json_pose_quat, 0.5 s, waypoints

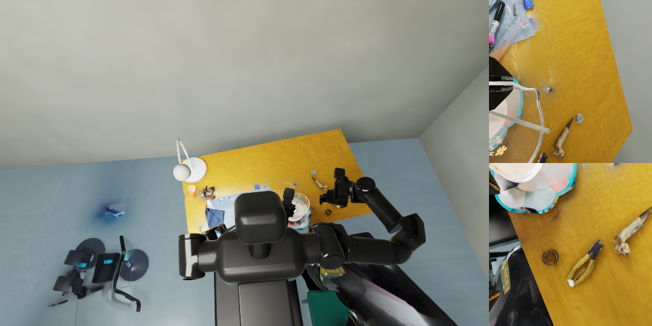R 277 -403 180, 0 0 -100, -26 -97 0, 94. L 313 -186 184, 68 -28 -68, -34 -94 4, 3. Camera -172 40 1470, 49 -1 -87, -7 -100 -2
{"right": {"position": [0.277, -0.403, 0.180], "rotation": [0.002, -0.991, 0.131, 0.000], "gripper": 0.094}, "left": {"position": [0.313, -0.186, 0.184], "rotation": [0.090, 0.903, -0.152, 0.391], "gripper": 0.003}}

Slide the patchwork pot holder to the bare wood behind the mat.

{"right": {"position": [0.275, -0.395, 0.176], "rotation": [0.001, -0.991, 0.136, 0.000], "gripper": 0.093}, "left": {"position": [0.390, -0.152, 0.188], "rotation": [0.103, 0.899, -0.166, 0.391], "gripper": 0.000}}
